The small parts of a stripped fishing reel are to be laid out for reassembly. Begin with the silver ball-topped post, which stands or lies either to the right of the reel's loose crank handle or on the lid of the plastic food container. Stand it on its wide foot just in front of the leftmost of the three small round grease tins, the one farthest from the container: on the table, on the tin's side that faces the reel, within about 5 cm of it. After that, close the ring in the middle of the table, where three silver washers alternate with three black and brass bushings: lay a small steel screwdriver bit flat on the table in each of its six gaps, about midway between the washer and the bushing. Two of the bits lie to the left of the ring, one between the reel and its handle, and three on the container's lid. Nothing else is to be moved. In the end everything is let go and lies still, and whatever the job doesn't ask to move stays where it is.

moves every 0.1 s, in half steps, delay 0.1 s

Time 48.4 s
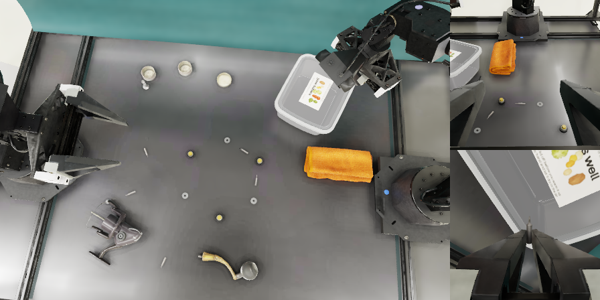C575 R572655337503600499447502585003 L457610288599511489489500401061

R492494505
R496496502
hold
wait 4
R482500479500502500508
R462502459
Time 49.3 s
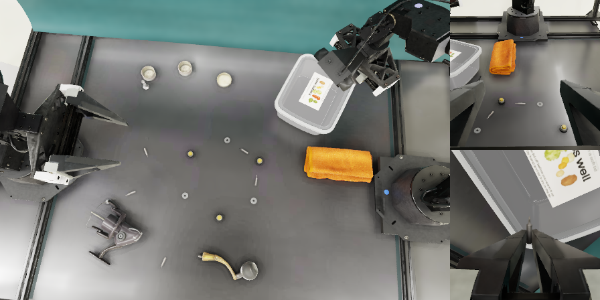C575 R571654337502600500447501585003 L457610288599511489489500401061

R447504442
R448510432498500498500
R452512432
R452514432
R452514432498502498500
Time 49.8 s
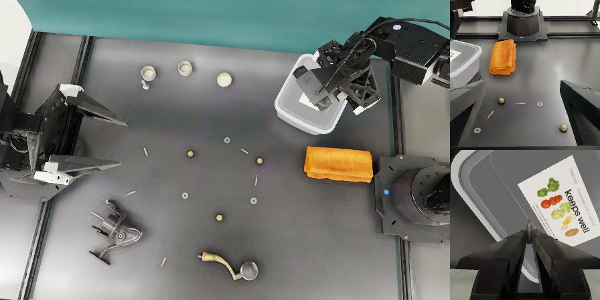C575 R559654326501600501449500586004 L457610288599511489489500401061

R452512432
R452514432
R454516434498500498500
R452522436
R448522436498502498500
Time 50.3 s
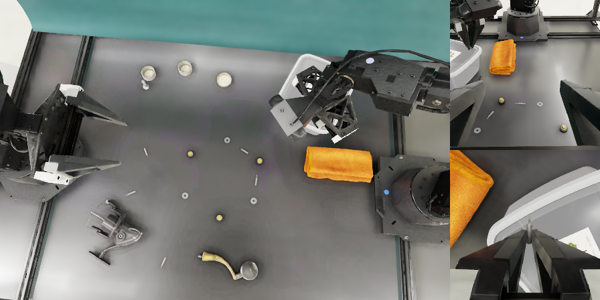C575 R547655312501600501450499587004 L457610288599511489489500401061

R446524438
R444524439500502500500
R445526441
R445530441500502500500
R447532442
